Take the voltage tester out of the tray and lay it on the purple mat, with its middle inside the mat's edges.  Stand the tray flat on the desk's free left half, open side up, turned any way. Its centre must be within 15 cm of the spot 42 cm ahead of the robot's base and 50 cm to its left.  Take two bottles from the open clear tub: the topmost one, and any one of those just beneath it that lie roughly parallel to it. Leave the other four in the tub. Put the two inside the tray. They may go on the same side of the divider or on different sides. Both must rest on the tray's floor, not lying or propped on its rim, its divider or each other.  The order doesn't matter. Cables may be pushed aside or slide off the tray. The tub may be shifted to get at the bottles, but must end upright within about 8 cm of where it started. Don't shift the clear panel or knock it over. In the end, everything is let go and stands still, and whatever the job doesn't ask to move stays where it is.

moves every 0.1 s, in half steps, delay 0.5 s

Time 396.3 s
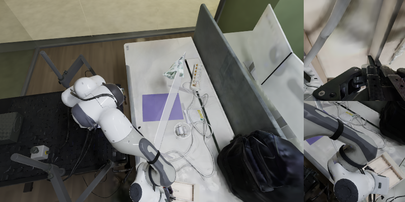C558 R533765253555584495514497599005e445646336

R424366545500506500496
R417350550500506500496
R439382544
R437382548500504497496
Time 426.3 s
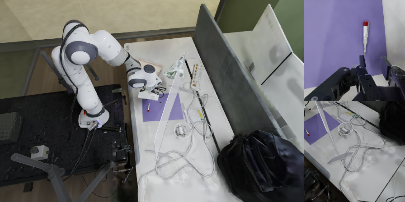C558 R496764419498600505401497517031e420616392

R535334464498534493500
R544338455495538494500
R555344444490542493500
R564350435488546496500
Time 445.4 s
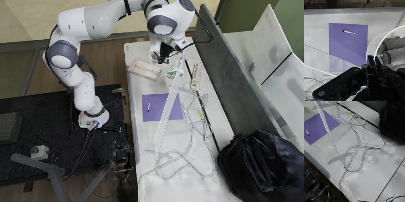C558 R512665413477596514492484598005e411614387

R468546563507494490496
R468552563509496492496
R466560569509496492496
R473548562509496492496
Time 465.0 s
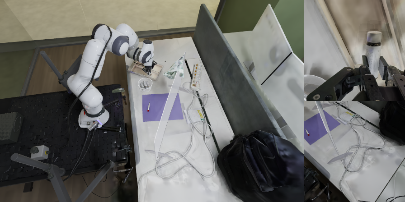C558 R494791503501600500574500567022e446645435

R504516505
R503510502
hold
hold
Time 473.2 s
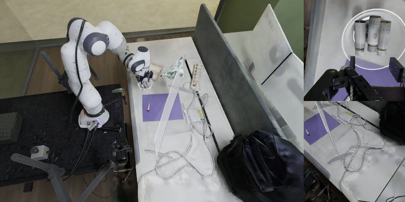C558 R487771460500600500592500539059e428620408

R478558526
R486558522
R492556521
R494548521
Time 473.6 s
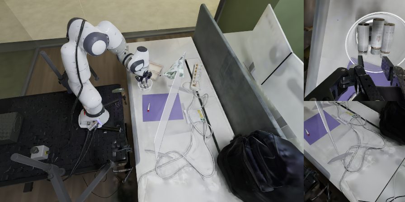C558 R484772461500600499592501539031e428621409

R498544519
R503538520
R504536518
R502534517
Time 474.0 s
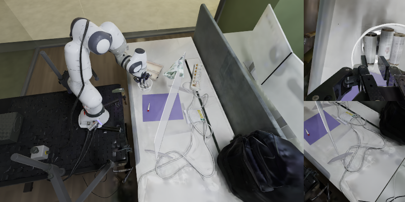C558 R480778463499600499592501539026e430623413

R504534515
R504534515
R504532515
R505526514
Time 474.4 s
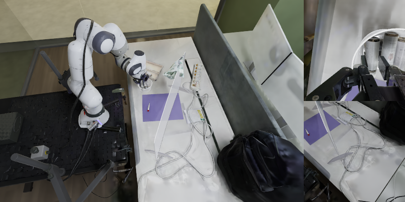C558 R479783464499600499592501539026e433625417

R505522514
R505516514
R505516514
R505516514
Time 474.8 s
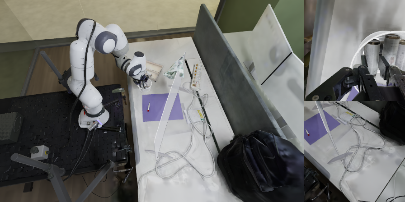C558 R479786464499600499592501539026e435627418

R505516514
R506514512
R503514510
R502514507
R499514504
R499514504
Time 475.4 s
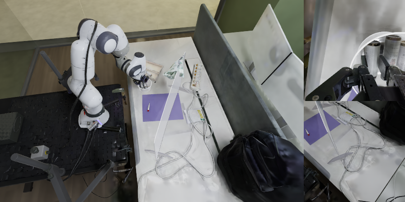C558 R479787464499600499592501539026e435628419

R499514504500500500475
R499514504500500500475
R499512502500500500478
R497512500499500502480
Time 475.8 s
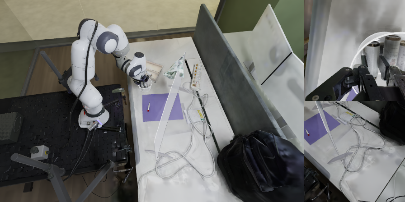C558 R480787465500600500592500539026e436628420

R497512500499500502480
R497512500499500502480
R497512500
R497512500
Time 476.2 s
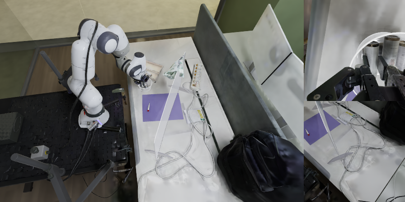C558 R480787466500600500592499539021e436628420

R497512500
R497512500
R497512500
R497512500
R497512500
R497512500
R497512500
R497512500
R497512500
R497512500
R497496500
R497478500
R497444500
R496410499
R499388502
R498376503500498500490
R508380526500492500490
R518390549499484502490
R528412566499478502490
R535432576499476502490
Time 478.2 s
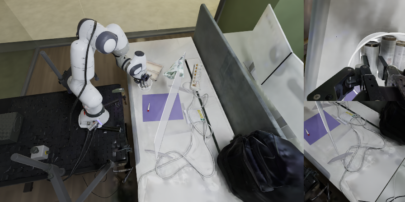C558 R481784467500600500592500539021e434627418

R540450577498474503490
R528470553498480503490
R528488556496480505490
R528502563496480505490
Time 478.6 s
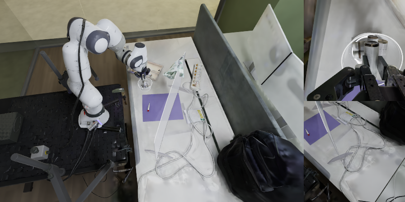C558 R483769472501600501591498542021e427621412

R532506577496478505490
R524504561498482503490
R525514564498482503490
R525522566498484503490
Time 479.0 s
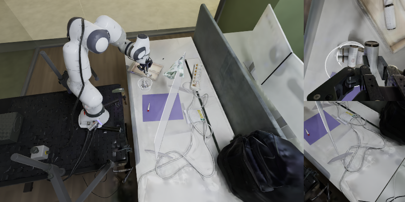C558 R488762483502600501587498550021e428622414

R528528576496482505490
R521520558498486506490
R522528561498486506490
R520534563498486503490
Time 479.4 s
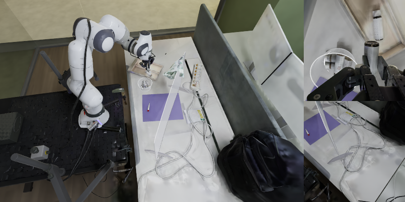C558 R492763493502600501583498556021e432626420

R522540571498486503490
R515530556498488503490
R517534558496488505490
R520538560496488505490
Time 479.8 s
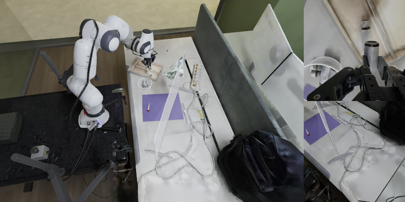C558 R495767503502600501580498560021e437632426

R524542568498488503490
R522548567498488503490
R520548560498488503490
R516538545498490503490
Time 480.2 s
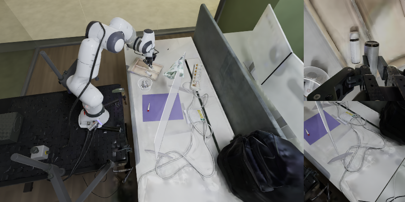C558 R497774512502600501578498563021e441639433

R514534528498490503490
R512528514498492503490
R509522504498494503490
R507514500498494503490
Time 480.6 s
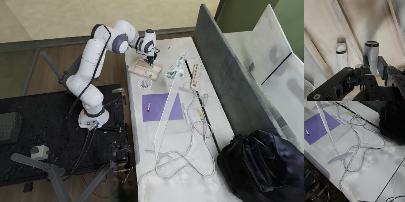C558 R500780521502600501576498565021e444648439

R506510499498494503490
R505508496498494503490
R505508496499494502490
R505510496499494502490
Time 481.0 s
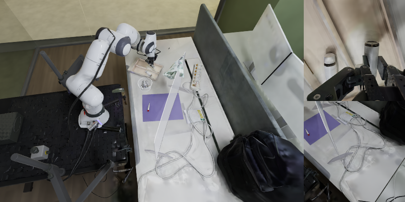C558 R501788526502600501575498567021e446655443

R505510496500494503490
R507504498500494503490
R506498499502494501490
R506496499
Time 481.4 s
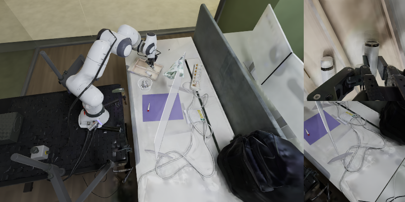C558 R501791526501600500575499567021e447658445

R507496498
R507496498
R507496498
R507496498
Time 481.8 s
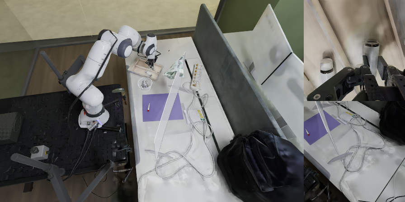C558 R501793526501600500574500567021e447659445

R504496498
R504496498
R501496498
R497496500
R496496502
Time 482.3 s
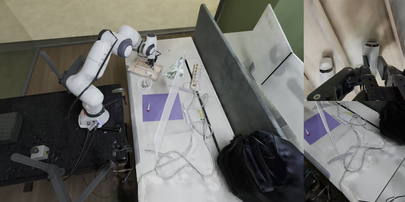C558 R501793526501600500573500568021e448659445

R496496502
R496496502
R496498499
R496498499
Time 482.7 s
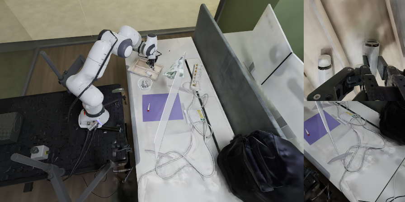C558 R502793526501600500572499569021e448659445

R496498499
R496498499
R496498499
R496498499
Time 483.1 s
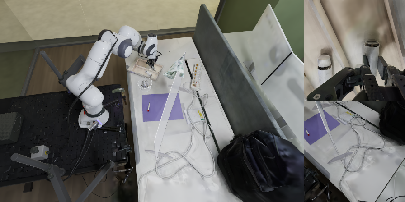C558 R502793526500600501573499569021e448659445

R496498499
R496498499
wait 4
R500498497497500500516
R500498497497500500516
R500496497497500500516
R500496497497500500508
R501482496
R502468497
R502444497
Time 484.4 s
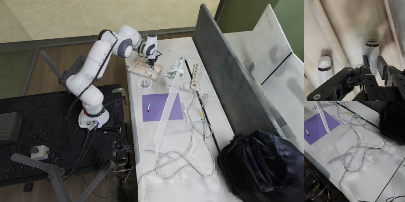C558 R502793526500600501573499569025e448659445

R501424498
R500418487502496501500
R498418476502492504500
R497408450501480508500
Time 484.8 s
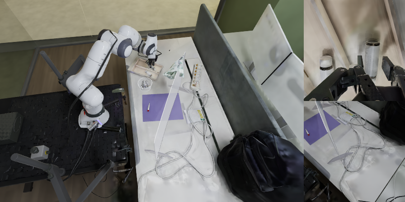C558 R501791526500600500573500569037e447658445

R500398427502470514500
R500386410502462517500
R500376400503458520500
R498374396502454521500
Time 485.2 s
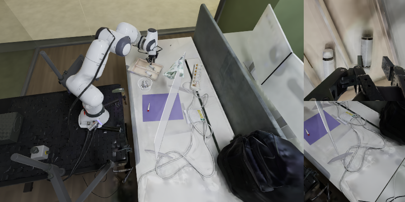C558 R502781527500600500572500569037e446653442

R495376396502452521500
R493388392503450520494
R492400387502450517494
R487434388506456512500
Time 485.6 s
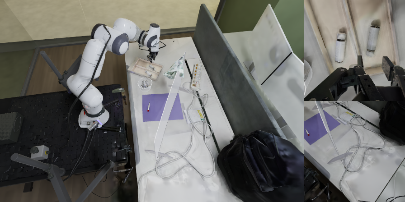C558 R503766519494600500561504579037e444644434

R484460391508460509500
R480482397508466506500
R476504402510472503500
R474518405513476500500
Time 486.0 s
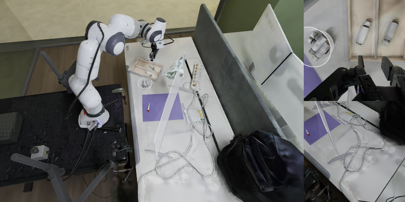C558 R503747504484599497540510591033e442633423

R475528406515480496500
R486524432514486495500
R486530435515488494500
R487538438516490492500
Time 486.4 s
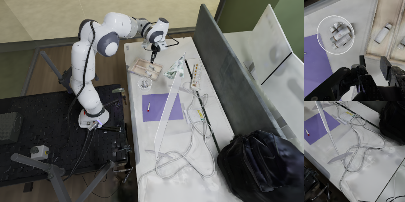C558 R501740489478598495520509597031e437626414

R484546431517490490500
R492536444513492492500
R492540444514494491500
R494542445517494490500
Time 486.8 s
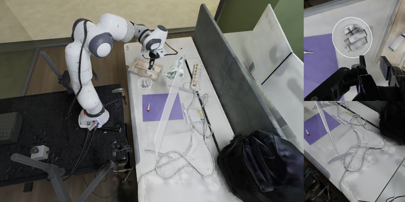C558 R497744476476597498510505599031e432622408

R492550441518494489500
R496540449514496491500
R498536453513498490500
R503530462513498490500
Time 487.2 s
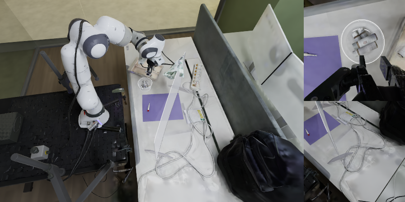C558 R493751467477597502505499600031e429620405

R505528466511498488500
R507526468510498490500
R510520473507498490500
R513512480506498492500
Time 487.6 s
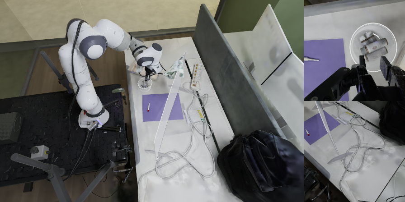C558 R489758459477597509503492600031e428619403

R516508485506500492500
R517508488506500492500
R517508488506500492500
R517510488506500492500
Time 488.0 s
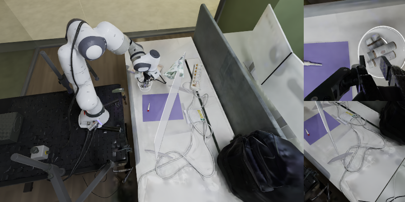C558 R487764454479597513502487599031e427619402

R517510488506500492500
R520506490504500491500
R522504494503500492500
R524500498502500491500
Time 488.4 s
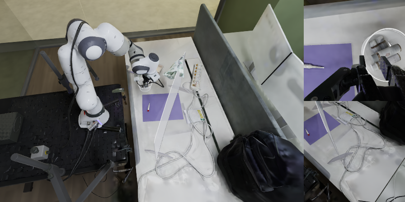C558 R486766452479597515501485599031e427619402

R524498501502500491500
R524498501503500492500
R523498500502500494500
R518498499
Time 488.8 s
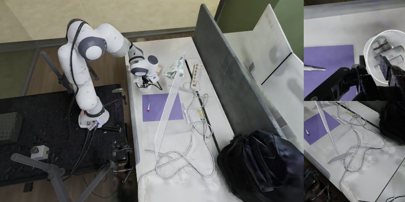C558 R485767450479596517501483599031e428619401

R514498501
R509500502
R505500504
R504500505
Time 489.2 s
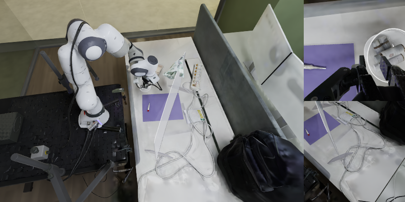C558 R486768450481597517500483599031e428619401

R501500506
R501500506
hold
hold
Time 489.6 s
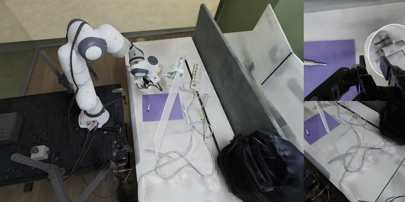C558 R487767450482597517501482598031e428619401

hold
hold
hold
R496516502500500500494
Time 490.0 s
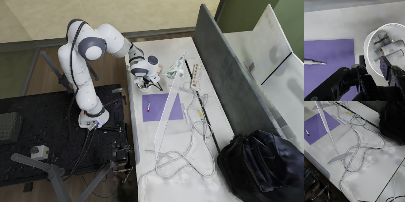C558 R488767450483597518500482598031e428619401

R495530504500500500494
R494546505
R494554508
R495546506
R498540506
R500534507
